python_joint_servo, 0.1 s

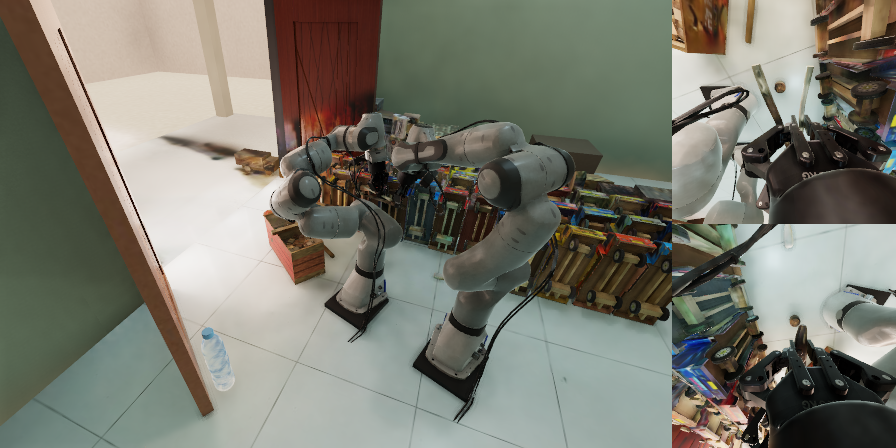R joints 48 -19 11 -136 10 124 -44, 220 225 325, -1 16 -99, -99 -15 -1, 25. L joints -20 -72 41 -153 27 88 88, 225 321 331, 0 -21 -98, 100 0 0, 17. Camera -813 -302 980, 63 53 -56, 65 -76 0
right.servo_j([0.845, -0.340, 0.200, -2.370, 0.179, 2.158, -0.763])
right.gripper.move(0.025)
left.servo_j([-0.351, -1.257, 0.720, -2.673, 0.474, 1.535, 1.528])
left.gripper.move(0.017)

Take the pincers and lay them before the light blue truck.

right.gripper.move(0.000)
left.gripper.move(0.003)
